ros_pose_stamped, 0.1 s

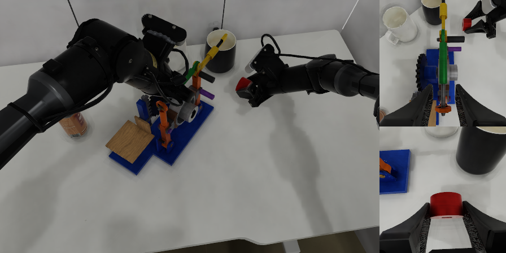R 500 -174 53, 44 53 -72, 77 -63 1, 42. L 384 24 228, 40 -30 -87, -62 -79 -1, 29. Camera 24 15 687, 50 -4 -86, -8 -100 0
right_pose: {position: {x: 0.5002, y: -0.1740, z: 0.0530}, orientation: {x: -0.837, y: -0.400, z: -0.340, w: 0.156}}
right_gripper: {position: 0.0417}
left_pose: {position: {x: 0.3841, y: 0.0243, z: 0.2277}, orientation: {x: 0.913, y: -0.318, z: 0.245, w: 0.078}}
left_gripper: {position: 0.0291}

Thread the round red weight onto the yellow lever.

right_pose: {position: {x: 0.5054, y: -0.1732, z: 0.0367}, orientation: {x: -0.840, y: -0.381, z: -0.346, w: 0.170}}
right_gripper: {position: 0.0000}
left_pose: {position: {x: 0.3840, y: 0.0243, z: 0.2276}, orientation: {x: 0.913, y: -0.318, z: 0.244, w: 0.078}}
